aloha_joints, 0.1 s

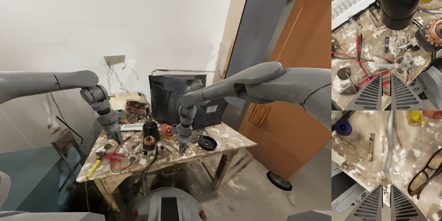R joints 34 -18 -127 -81 112 -62 -1, 348 -100 15, -1 -1 -100, 79 -61 0, 18. L joints -38 69 108 -104 -107 79 11, 332 310 128, 12 -7 -99, -53 -85 0, 19. Base. Camera -121 26 589, 89 -1 -45, 0 -100 1
[-0.656, 1.209, 1.878, -1.820, -1.862, 1.385, 0.192, 0.16, 0.591, -0.313, -2.213, -1.409, 1.951, -1.087, -0.022, 0.15, 0.000, 0.000, 0.000]

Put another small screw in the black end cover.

[-0.656, 1.209, 1.878, -1.820, -1.862, 1.385, 0.192, 0.16, 0.591, -0.313, -2.213, -1.408, 1.953, -1.079, -0.019, 0.11, 0.000, 0.000, 0.000]
